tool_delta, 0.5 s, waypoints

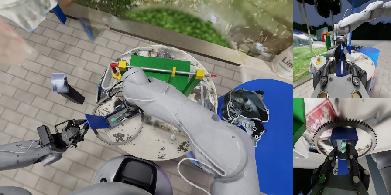R -86 756 164, -23 97 -12, 47 1 -88, 24. L -223 623 83, 77 -49 42, 47 0 -88, 6. Camera 805, 0 96 28, 100 0 0

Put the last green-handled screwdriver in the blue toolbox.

R487500450500501500499 L500500500500500500494
